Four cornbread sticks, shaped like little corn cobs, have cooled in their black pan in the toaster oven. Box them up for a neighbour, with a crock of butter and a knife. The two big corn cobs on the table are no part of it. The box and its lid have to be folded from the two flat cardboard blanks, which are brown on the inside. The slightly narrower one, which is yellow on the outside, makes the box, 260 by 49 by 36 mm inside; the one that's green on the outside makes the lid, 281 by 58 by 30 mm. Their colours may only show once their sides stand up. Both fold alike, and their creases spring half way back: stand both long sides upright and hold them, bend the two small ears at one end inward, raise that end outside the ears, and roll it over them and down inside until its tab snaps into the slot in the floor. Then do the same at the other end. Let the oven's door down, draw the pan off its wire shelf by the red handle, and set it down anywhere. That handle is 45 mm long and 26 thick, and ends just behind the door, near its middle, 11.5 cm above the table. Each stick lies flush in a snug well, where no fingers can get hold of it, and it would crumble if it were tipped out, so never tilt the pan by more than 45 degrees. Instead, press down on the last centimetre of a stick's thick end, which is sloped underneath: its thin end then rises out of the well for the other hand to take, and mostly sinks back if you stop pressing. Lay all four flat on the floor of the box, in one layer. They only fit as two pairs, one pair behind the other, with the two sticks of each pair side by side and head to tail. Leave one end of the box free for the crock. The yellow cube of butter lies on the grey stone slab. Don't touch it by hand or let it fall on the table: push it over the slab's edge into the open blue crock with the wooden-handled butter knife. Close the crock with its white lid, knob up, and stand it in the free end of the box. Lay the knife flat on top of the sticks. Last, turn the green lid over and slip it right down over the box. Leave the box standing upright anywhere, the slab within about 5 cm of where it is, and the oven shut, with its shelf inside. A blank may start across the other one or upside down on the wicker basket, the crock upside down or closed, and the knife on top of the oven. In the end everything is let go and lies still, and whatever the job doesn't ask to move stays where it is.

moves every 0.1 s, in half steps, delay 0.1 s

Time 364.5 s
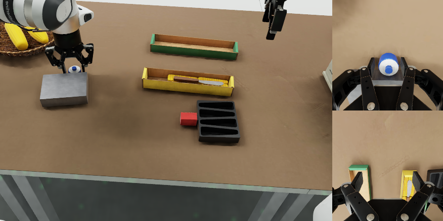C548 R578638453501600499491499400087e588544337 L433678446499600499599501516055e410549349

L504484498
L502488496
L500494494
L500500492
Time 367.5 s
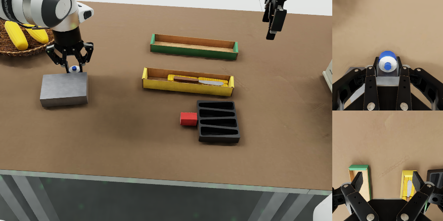C548 R578638453501600499491499400087e588544337 L433675446500600499599500516038e409548347

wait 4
L500472504
L499446510
L503418514
L507398520
L535416514502504502490
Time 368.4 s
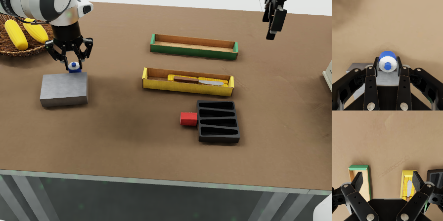C548 R578638453501600499491499400087e588544337 L434670446501600499599499515038e409547345

L561442509502508502490
L578468502502510504490
L590486499500510504490
L594494499500508504490
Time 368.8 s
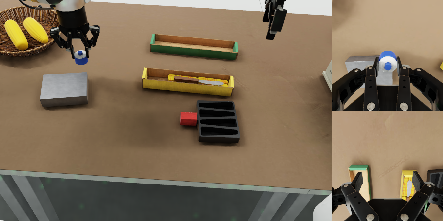C548 R578638453501600499491499400087e588544337 L442660445502600500599498510038e408546341

L592496503500506506490
L595498507500506506490
L597502510500506506490
L595504513500506506490
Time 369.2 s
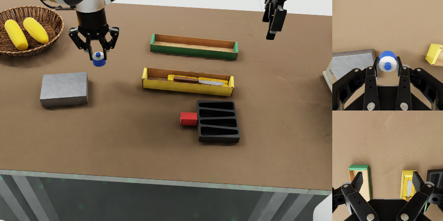C548 R578638453501600499491499400087e588544337 L456658442503600500600497504038e411546341

L597504512500506506490
L597504512500506506490
L597504512500504506490
L597504514500504506490
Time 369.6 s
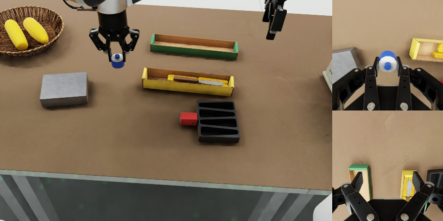C548 R578638453501600499491499400087e588544337 L471657440503600499600497498038e415547343

L599504514502506506490
L597504514502506508490
L591508515502506508490
L579512517502504508490
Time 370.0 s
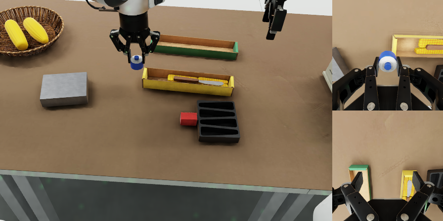C548 R578638453501600499491499400087e588544337 L485656438503600499600497493038e419550346

L565516520502502508490
L553516523502500508490
L541516524502500508490
L527520524504498508490
